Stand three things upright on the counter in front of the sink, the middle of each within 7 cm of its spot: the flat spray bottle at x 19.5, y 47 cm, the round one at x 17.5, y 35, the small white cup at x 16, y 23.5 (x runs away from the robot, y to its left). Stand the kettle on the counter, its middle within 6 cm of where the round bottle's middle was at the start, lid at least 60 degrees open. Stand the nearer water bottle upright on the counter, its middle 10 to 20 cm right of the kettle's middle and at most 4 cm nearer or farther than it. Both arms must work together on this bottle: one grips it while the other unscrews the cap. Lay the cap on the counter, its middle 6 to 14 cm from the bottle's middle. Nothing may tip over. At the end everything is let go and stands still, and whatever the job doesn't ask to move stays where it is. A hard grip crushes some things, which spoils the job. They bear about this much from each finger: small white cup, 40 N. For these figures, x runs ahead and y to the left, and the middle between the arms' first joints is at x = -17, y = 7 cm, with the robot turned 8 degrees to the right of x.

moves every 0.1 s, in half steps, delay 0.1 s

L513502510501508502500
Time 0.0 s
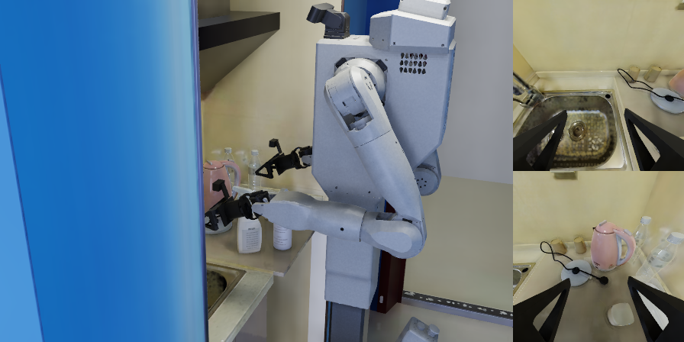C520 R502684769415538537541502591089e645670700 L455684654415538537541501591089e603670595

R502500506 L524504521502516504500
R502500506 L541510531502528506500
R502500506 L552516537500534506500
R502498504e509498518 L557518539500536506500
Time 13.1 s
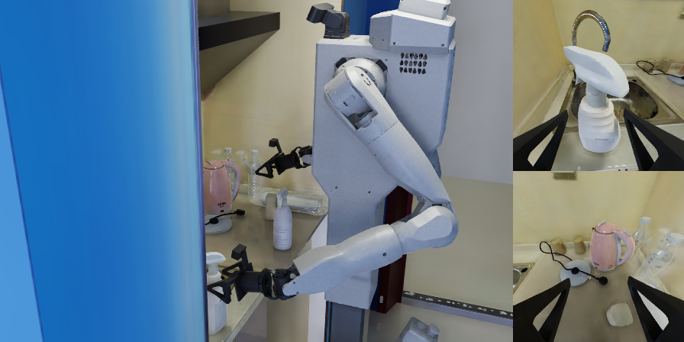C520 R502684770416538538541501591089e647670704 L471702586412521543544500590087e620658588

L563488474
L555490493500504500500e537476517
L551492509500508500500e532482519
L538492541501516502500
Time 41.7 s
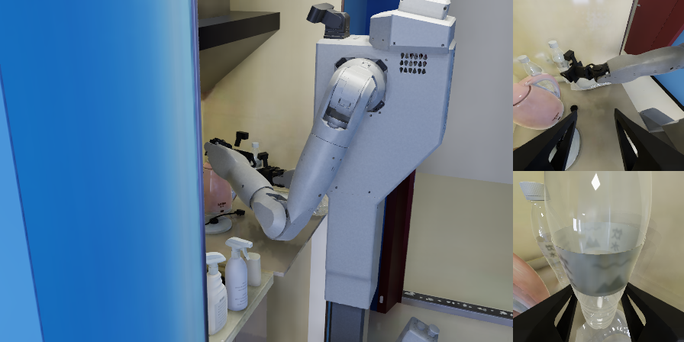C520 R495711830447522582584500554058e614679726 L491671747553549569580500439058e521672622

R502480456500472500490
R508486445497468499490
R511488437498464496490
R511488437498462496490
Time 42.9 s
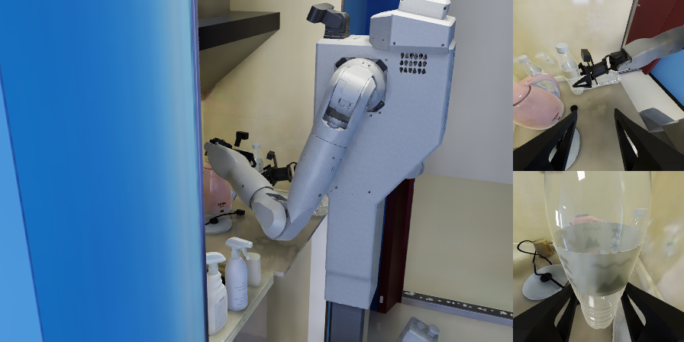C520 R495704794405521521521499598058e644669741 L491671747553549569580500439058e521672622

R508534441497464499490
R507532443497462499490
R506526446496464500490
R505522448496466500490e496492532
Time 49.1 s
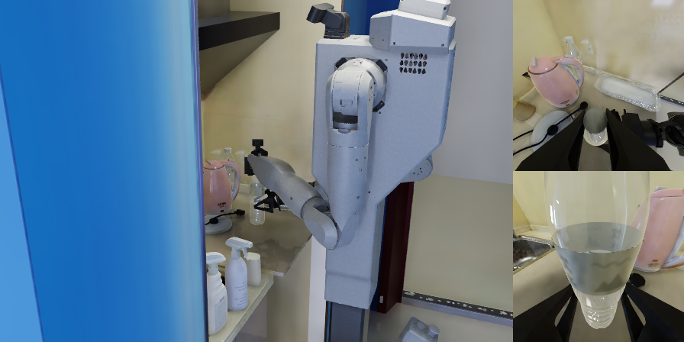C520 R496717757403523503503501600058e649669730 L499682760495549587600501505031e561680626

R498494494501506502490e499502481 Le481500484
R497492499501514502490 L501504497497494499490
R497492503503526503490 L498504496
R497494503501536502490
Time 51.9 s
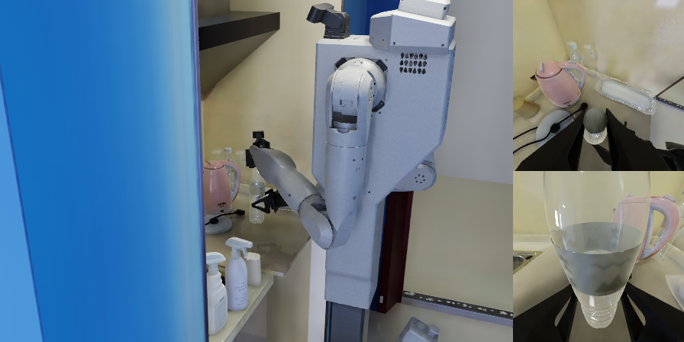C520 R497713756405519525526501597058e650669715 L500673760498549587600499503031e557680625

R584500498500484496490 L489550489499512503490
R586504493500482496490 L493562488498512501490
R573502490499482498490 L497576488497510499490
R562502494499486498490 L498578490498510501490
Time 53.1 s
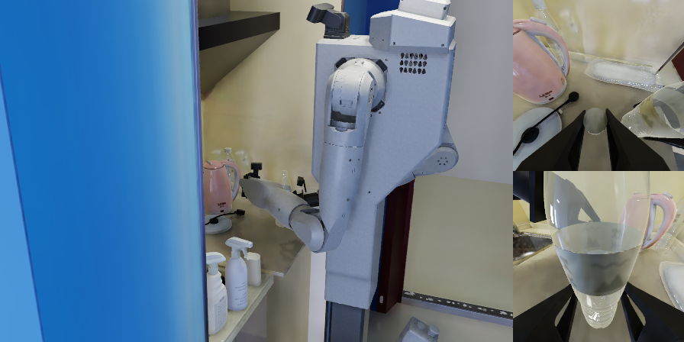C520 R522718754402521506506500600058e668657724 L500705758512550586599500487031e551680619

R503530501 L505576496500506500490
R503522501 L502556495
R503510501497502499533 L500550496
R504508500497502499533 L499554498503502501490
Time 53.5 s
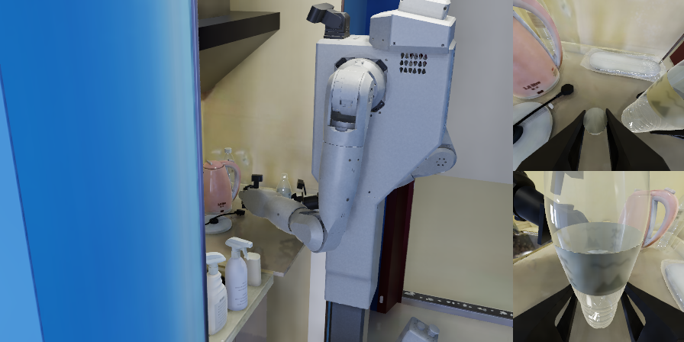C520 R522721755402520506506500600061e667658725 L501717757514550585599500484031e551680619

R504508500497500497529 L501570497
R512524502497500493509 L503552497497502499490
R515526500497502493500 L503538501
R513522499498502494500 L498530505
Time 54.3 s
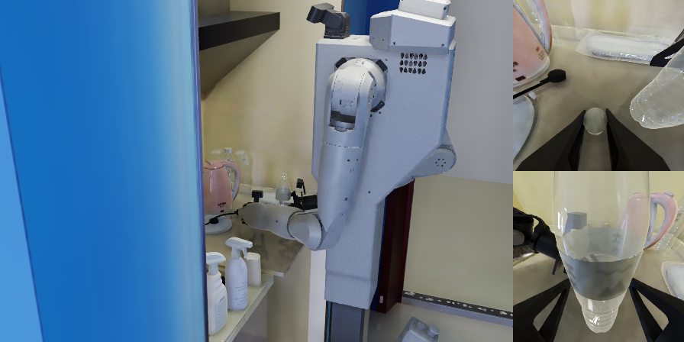C520 R521720755402519506506500600089e667659724 L501736756516551585598499482031e550680622

L499508503
L497508503
L499512503
L498516501
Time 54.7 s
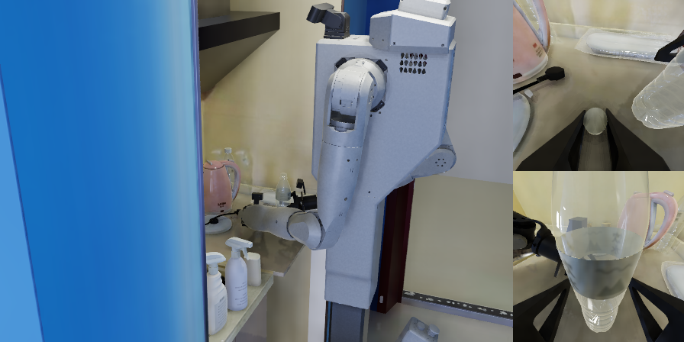C520 R521720755402519506506500600089e667658725 L501737757516550585598499482031e550680623

Re502498510 L500516500
Re503498512 L499510503
L499502503503502501526
L499498503503502501526
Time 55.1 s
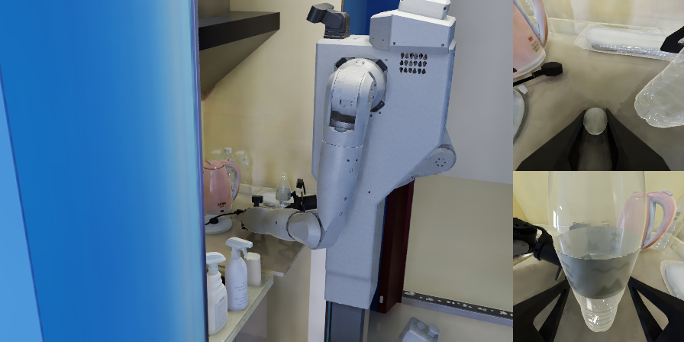C520 R521720755402519507507500600089e667658725 L501739757516550585598499482032e550680624

L498498501501500502523
L497500499500498500505
hold
hold
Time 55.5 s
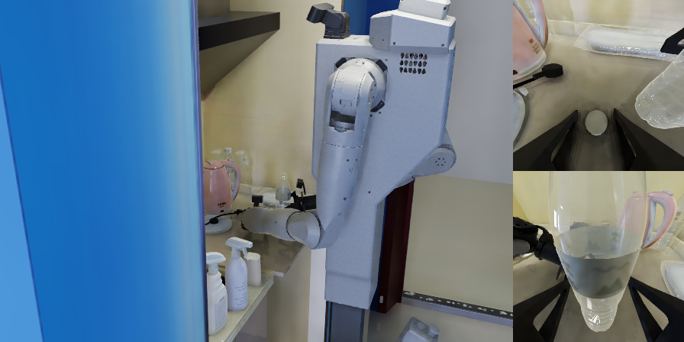C520 R521720755402520506507500600089e668657725 L501739757516550585598500482055e550680623

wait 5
R521496498 L499478492
R540490497 L498454484
R561490495 L490438470503498501500
R569490496 L479444454501494502500
R569488494 L476450447500492500500
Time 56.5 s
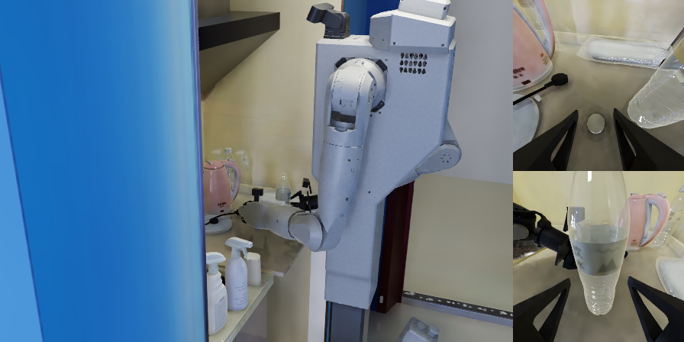C520 R530719755402520507507501600089e673653725 L499728754514549586599501484055e551680619

R543492495 L490472465
R532492500501498497500 L488476464499494498500
R531488502 L476472451500490500500
R533482508501500497500 L475460443504488498500
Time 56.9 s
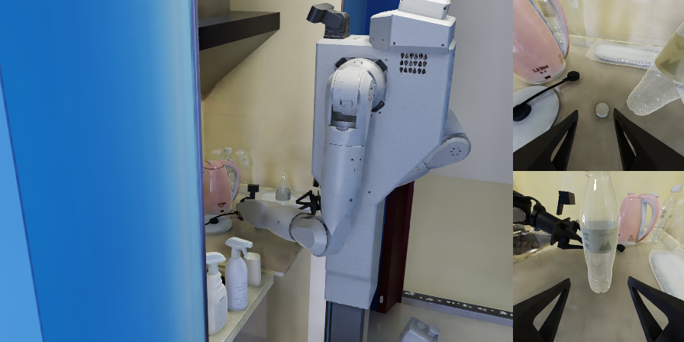C520 R538717754402521507507500600089e680647724 L496721747510548587599500489055e553680611

R524488505 L477482453500492500500
R515492509498500494500 L477482455500492500500
R502486521500500494500 L478472451502490499500
R499480529501498493500 L475460443504486498500
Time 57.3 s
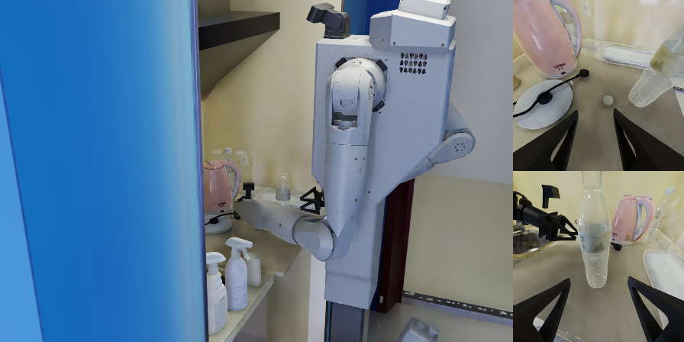C520 R543715756403525507507501600089e683643726 L491715737504546589600500496055e555679604

R496482521 L478478457500490500500
R487482527499498492493 L483482457500492500506
R477480540499500487493 L479472454502490499506
R468470550499500487500e489508526 L472462442502486499500
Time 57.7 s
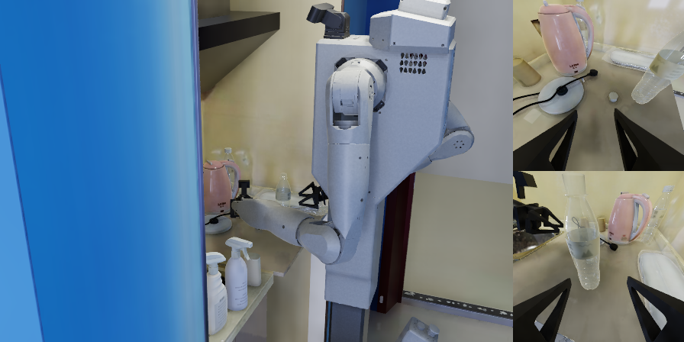C520 R540712764406533506507501600082e682643731 L484708727496545589600500505060e559679597

R476474538501498493500e488510513 L478478457500490500500
R474476537501498493496 L483480459500492500500
R473478539499498487500 L479470454502490499500
R469472551498500486500 L476462445502488499500
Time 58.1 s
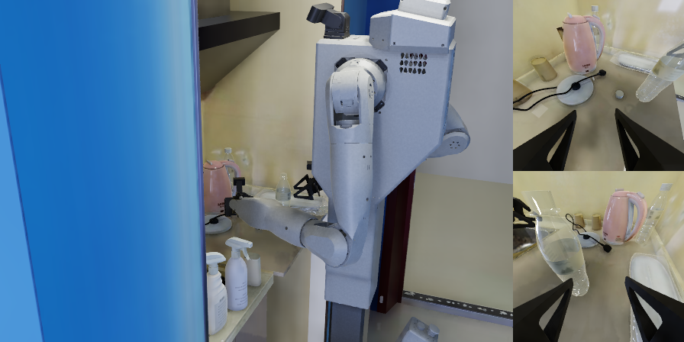C520 R536709772409541506507502600078e680645736 L479702718489543589599500512060e561677592

R474472543501500493500e482514518 L478478457500490500500
R472472537502498495495e479518513 L481480458500492500500
R472478542500500489495 L479470454502490499500
R468472550498500486500 L476464445502488499500
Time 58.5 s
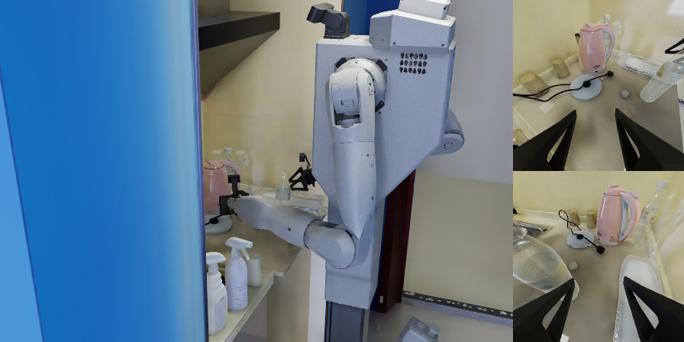C520 R532705780413548506507502600073e677646742 L474696709482542589598499520060e564676588

R472470542501498493500 L479474459503492501500
R482478518 L480478463503492501506
R496496500e492514481 L477470455502488499505
R504504494e497514471 L476464445502486499500
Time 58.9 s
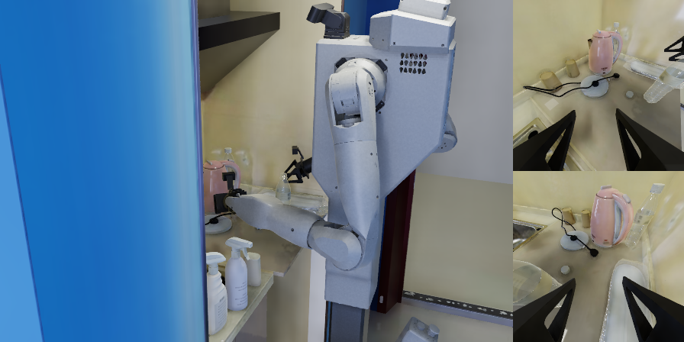C520 R527700785413549505505500600073e674648745 L470691702476541588596499526065e566675585

L480474461501492502500
L483478464501492502500
L477470455502490499500
L472464442502486499500
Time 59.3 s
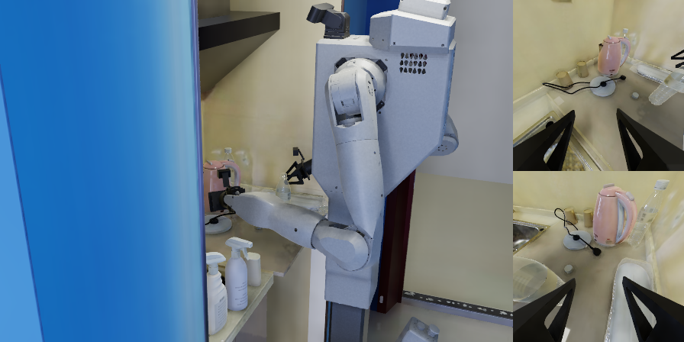C520 R528701784413549505506501600073e674649742 L465685693469540587594499534065e569674582

Re494512479 L480474463501492502500
Re492514475 L485476469503494501500
L485476467502492499500
L480478461500490500500
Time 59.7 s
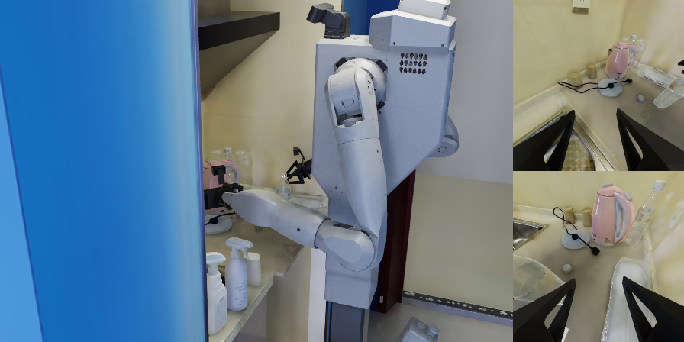C520 R529701784413549505507501600073e674650740 L459679683462538584591500541065e570673580

L483478470500492500500
L494486485
Re494512479 L495490487502498499505
Re493514477 L494490485502498499505
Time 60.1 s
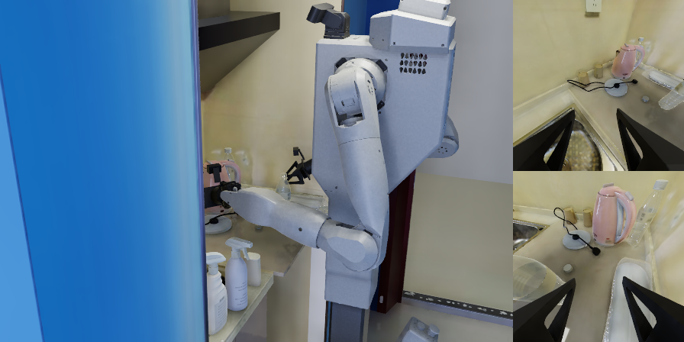C520 R528701784413549505505500600073e673651739 L457676680459538583590500544068e571673579

L493490483500496500500
L492490486
L496492491502498499500
L494492490
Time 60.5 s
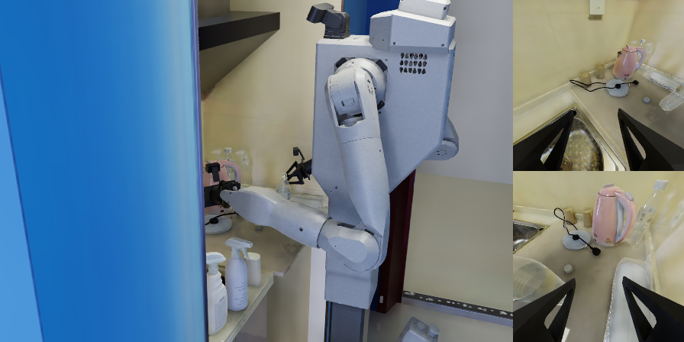C520 R528701784413549505506501600073e672652736 L455675677458538583589500545069e571673579

Re494512479 L495492487500496500500
Re491512478 L496494491
L500496496
hold
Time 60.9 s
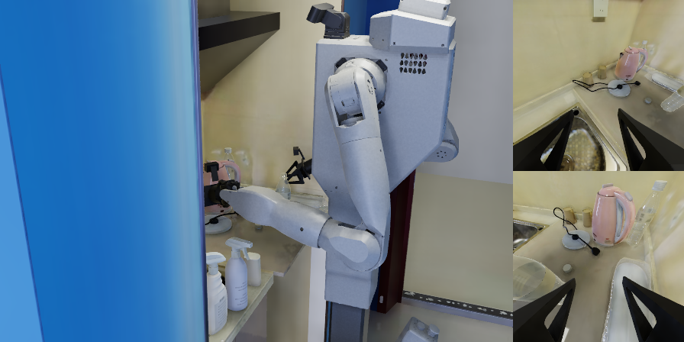C520 R528701784413549505506501600073e672653735 L455674676457537582588500547069e572673578

hold
hold
hold
R497500499e497504497
R494500500e494506500
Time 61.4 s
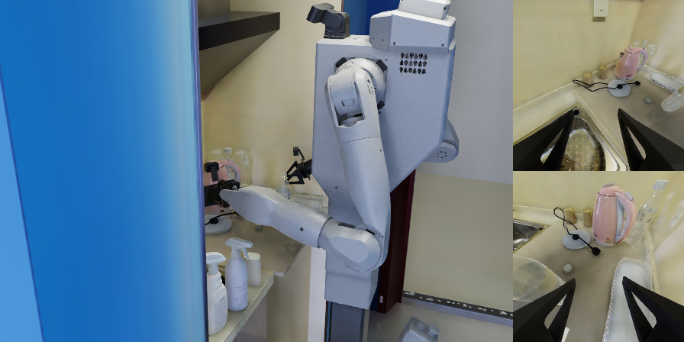C520 R528701784413549505506500600073e671654735 L455674675456538582588500547069e572673578

R490502502502498499500e490508502
R484504504501496497500e484512504
R480506504501496497500e480516508
R474502506501494497500e474518511
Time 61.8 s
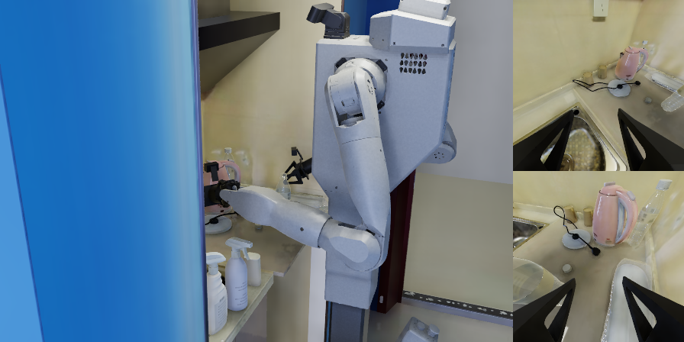C520 R526701785414550504504499600073e669655736 L455674675456538582588500547069e572673578

R470504506500492496500e470522512
R468504511502492495500e465524514
R461502511503492497500e459526517
R460500512503492497500e457526517
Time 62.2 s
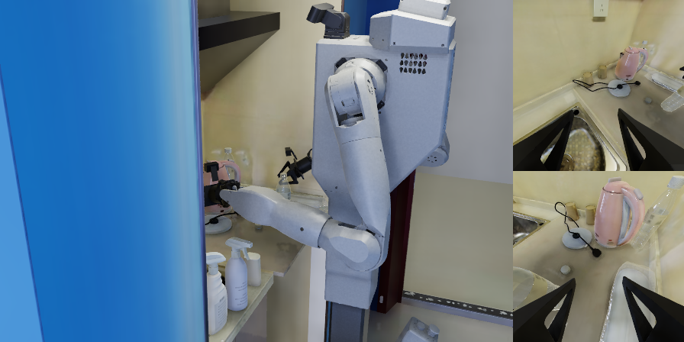C520 R520702786415553499498498600073e662660738 L455674675456538582588500547069e572673578

R457502515502492495500e452526520
R453498517504492494500e449526523
R449496519504492494500e445526524
R449494519501492493500e443524525
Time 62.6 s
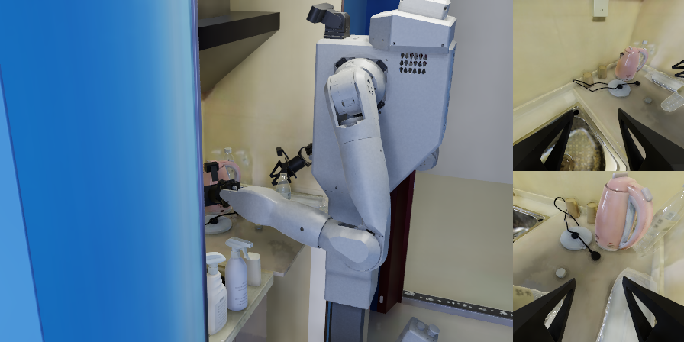C520 R512703788418557495492497600073e653665742 L455674675456538582588500547069e572673578

R450492525503492492500e440524527
R448488526503492492500e436522528
R446484526501494493500e436520528
R446482526501494493500e434518529
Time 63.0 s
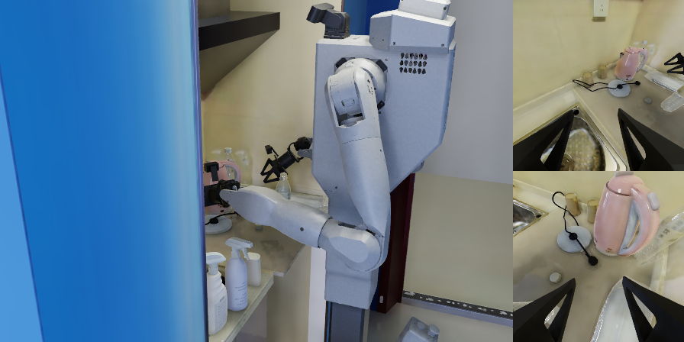C520 R502702792422563491486496599073e641669747 L455674675456538582588500547069e572673578

R445480529503494492500e432514530
R447478528503496492500e432512530
R447474528501496493500e431510528
R449472527501496493500e431506528
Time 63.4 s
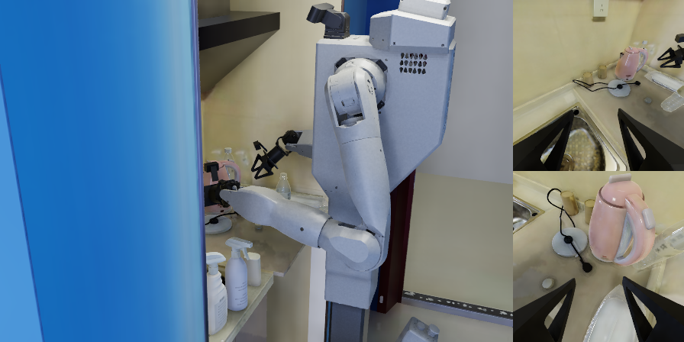C520 R492698798428568489481496598073e627671753 L455674675456538582588500547069e572673578

R449470529501498493500e434504529
R449468529500500494500e436500528
R454466530500500494500e438498527
R456464529500500496500e440496527
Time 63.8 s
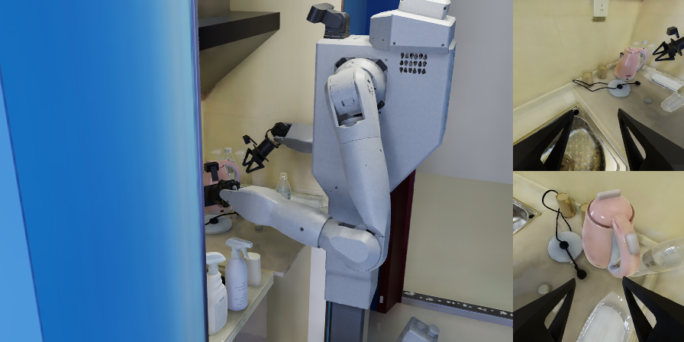C520 R483693803432572488480498598073e614672758 L455674675456538582588500547069e572673578

R457462526500500496500e443494525
R460464525500500496500e445494524
R462464524500500496500e446492522
R466466522500500496500e453492521
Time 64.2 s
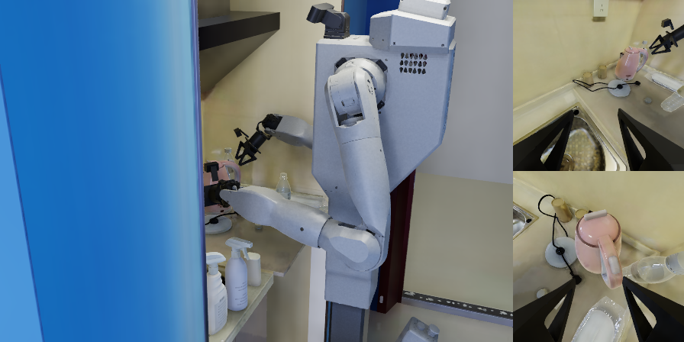C520 R477687807434574488480498598073e605671762 L455674675456538582588500547069e572673578

R469468519498502496500e456490520
R474470515e462490518
R477474514499502498500e467492514
R481480512500500496500e470492512
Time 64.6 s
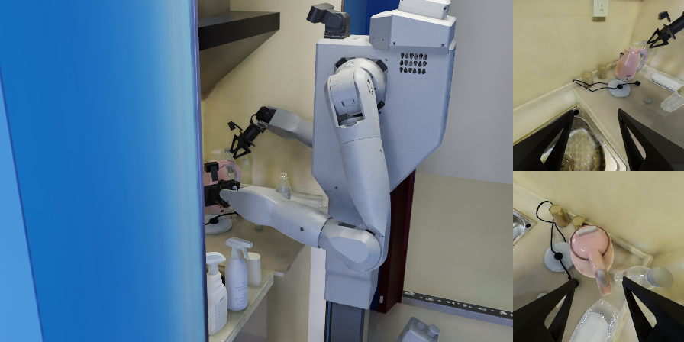C520 R472682810436575488481500598073e598669765 L455674675456538582588500547069e572673578

R484482509e476492510
R488486507e483494507
R495492504e493496505
Re497498503
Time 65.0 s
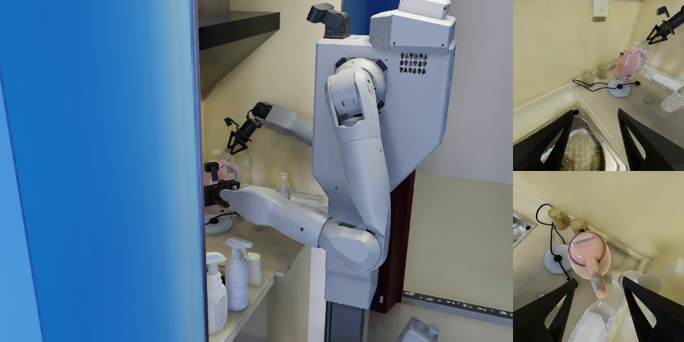C520 R469679812436576488481499598073e594668767 L455674675456538582588500547069e572673578

hold
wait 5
R498524496500494500500
R496546491500486500500
R496568491497482499500
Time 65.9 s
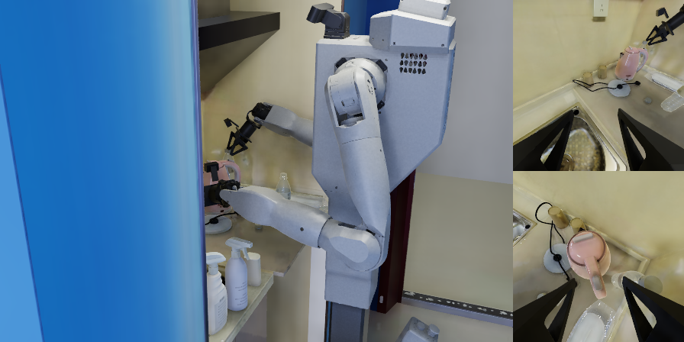C520 R469683811437577486477499597073e594668767 L455674675456538582588500547069e572673578

R496572495497484499500
R496566502498486501500e487504488
R493558499498492501500e485508480
R490556497
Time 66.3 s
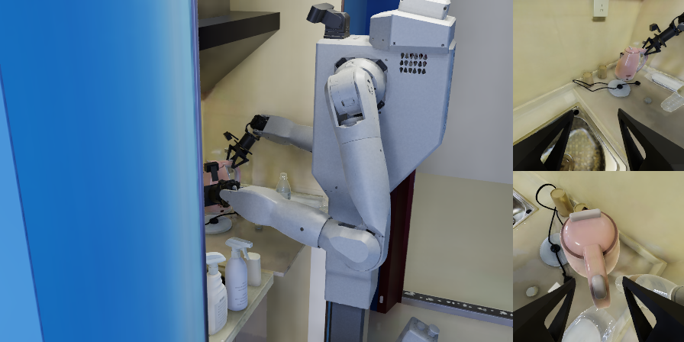C520 R469697811440577479467501595073e593669766 L455674675456538582588500547069e572673578

R491550495
R493546494
R496524491501500502478
R498506484501500502478
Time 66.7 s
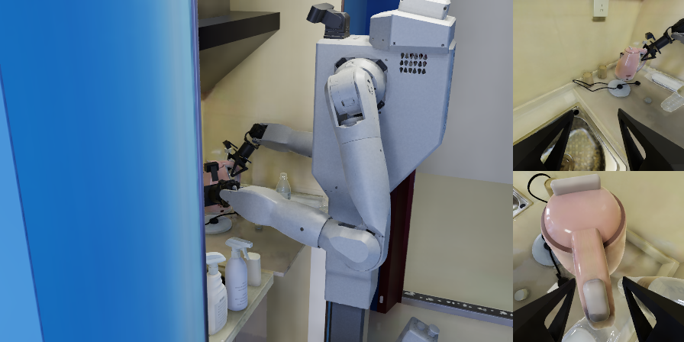C520 R468706811440577479468501595062e592670763 L455674675456538582588500547069e572673578

R496498480501500502471
R494498479501500502484
R488502481500500500486
R485504478
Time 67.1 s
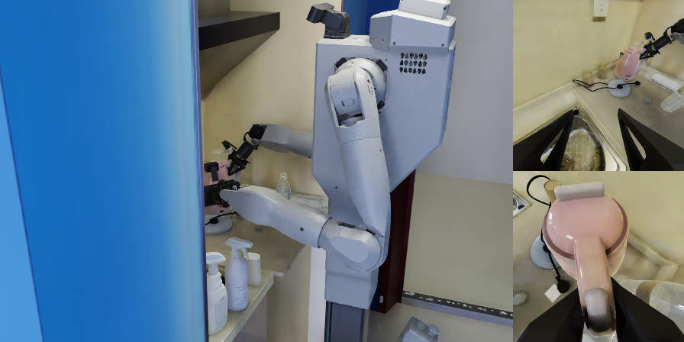C520 R466704808439577480468499595029e591670762 L455674675456538582588500547069e572673578

R486502482498498501470
R493504488498500501473
R498504496498500501477
R499504498498500501477
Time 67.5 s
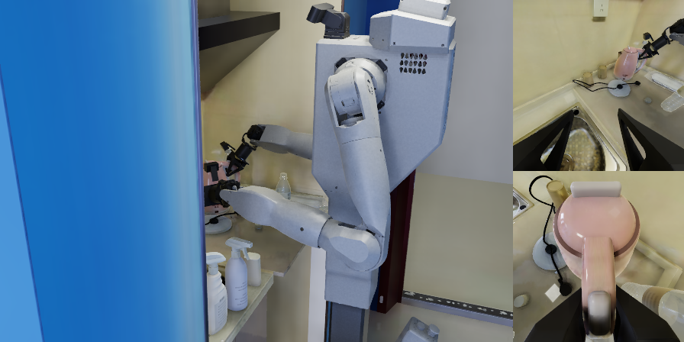C520 R465704806439577480467499594024e591671761 L455674675456538582588500547069e572673578

R499504498498502501477
R499478498
R498452496
R499430498
R496412495
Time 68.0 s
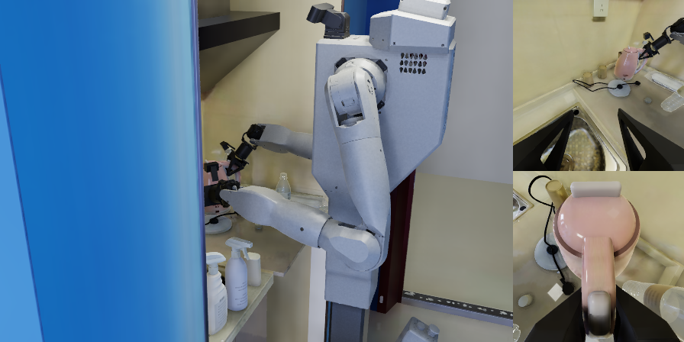C520 R467702805442579479469503595024e591670761 L455674675456538582588500547069e572673578

R489424505503496507490
R483442507504496509490
R484458504501498508490
R485464500501498508490
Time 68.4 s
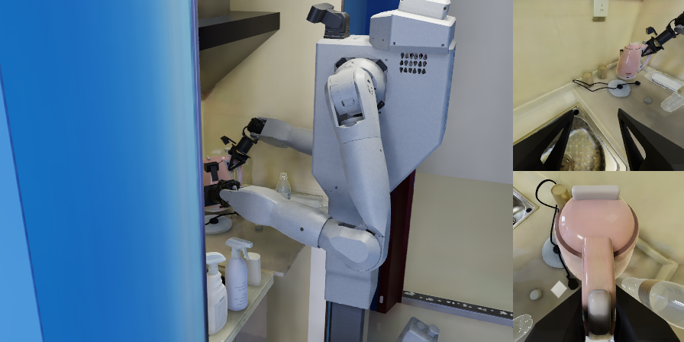C520 R468697805443579479469502595024e592670763 L455674675456538582588500547069e572673578

R485464500501498508490
R485464500501496508490
R486468502501498508490
R490476502e490500496
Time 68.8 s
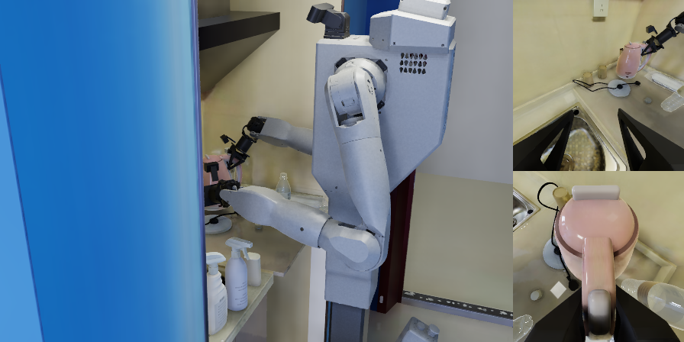C520 R466694805441578479468501595024e592669764 L455674675456538582588500547069e572673578

R496488502
hold
hold
hold
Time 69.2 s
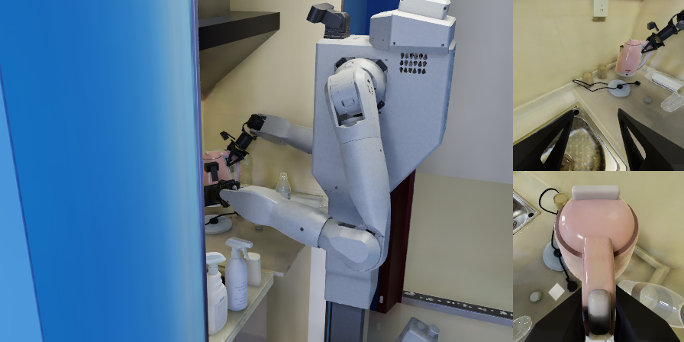C520 R466693806440577480468500595024e591669763 L455674675456538582588500547069e572673578

hold
hold
hold
hold
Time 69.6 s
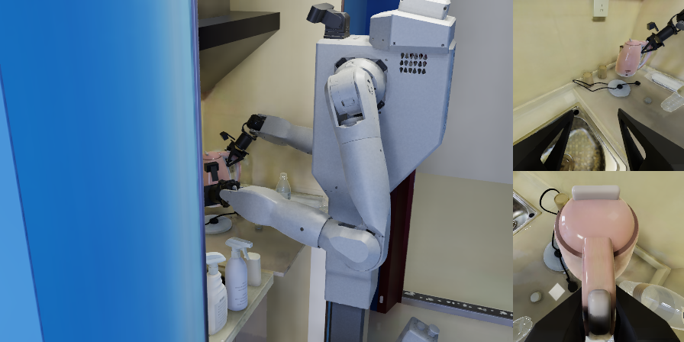C520 R466693805440577479468500595024e592670763 L455674675456538582588500547069e572673578

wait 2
R509492479500496500490
R519484456
R527478435498492501490
R529482428498492501490
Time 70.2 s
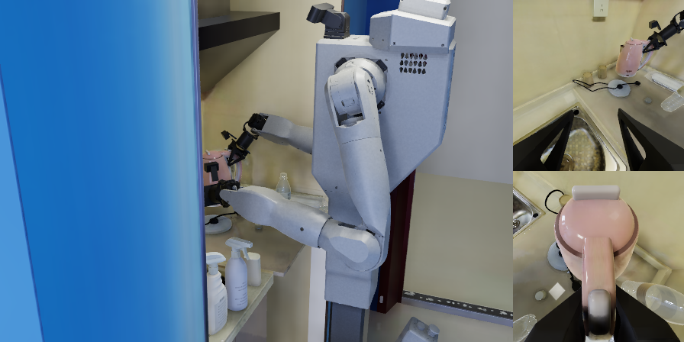C520 R468689799440577478465499594024e594671761 L455674675456538582588500547069e572673578

R529484428497492499490e530516468
R530484430497494499490e526516463
R527484429498494501490
R528484426498492501490
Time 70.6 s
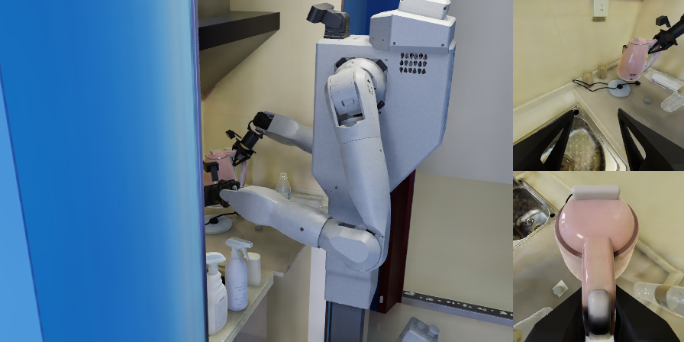C520 R474685786440576474461500592024e600673756 L455674675456538582588500547069e572673578

R521494450
R522494452499496498490e516512465
R524492447500498500490e517514456
R528486430499496503490
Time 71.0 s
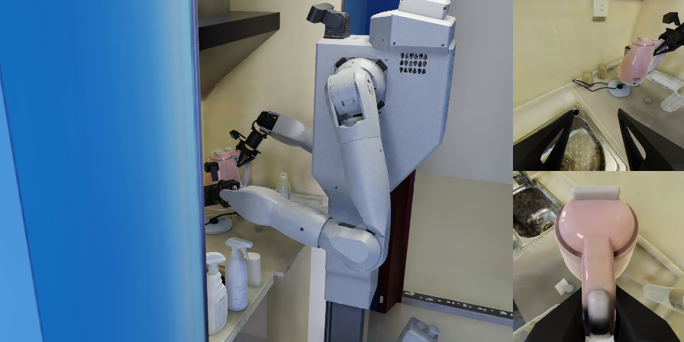C520 R478682778441577475458498591024e605675752 L455674675456538582588500547069e572673578

R521494435494492500490
R523500441495494498490
R525498445499498498490e517512452
R530494431500496500490e521514440
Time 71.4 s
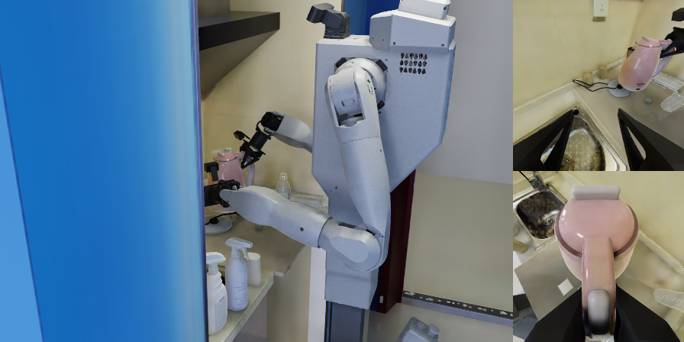C520 R483680766443577471454499589024e609677745 L455674675456538582588500547069e572673578

R518498439496496502490
R522502437496494500490
R528506437497494499490
R534506434500496500490e532508440
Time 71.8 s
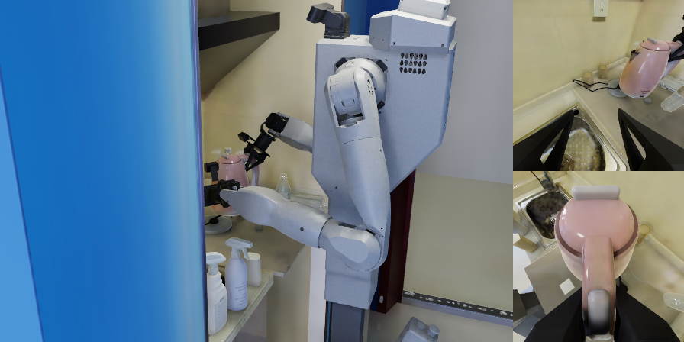C520 R488679753443576468450499586024e613678735 L455674675456538582588500547069e572673578

R525508449e517508441
R526508442496496500490
R535506436496494500490
R547510431497492499490
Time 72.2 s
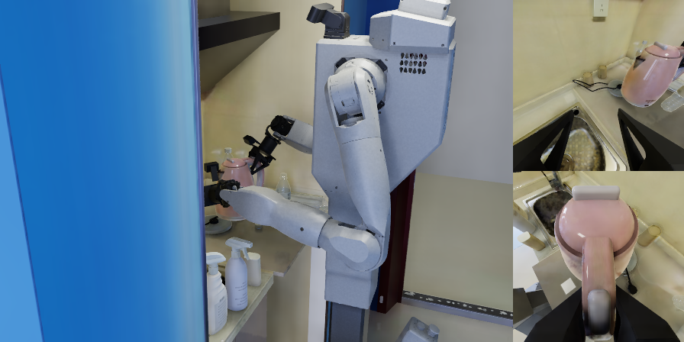C520 R493679744443575465447500585024e618679728 L455674675456538582588500547069e572673578

R534514452e533498448
R538514454497496499490e534496441
R544512450496496502490
R560512441496494502490
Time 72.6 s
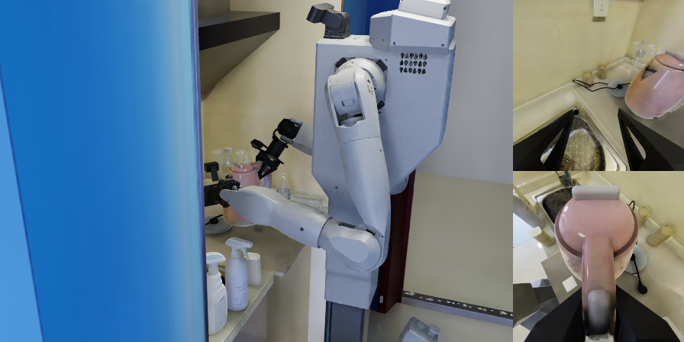C520 R500681736444575464444498583024e626678720 L455674675456538582588500547069e572673578

R546514453495494498490
R547516461495494498490
R552514464496494502490e557480460
R571518456496492500490e573472451
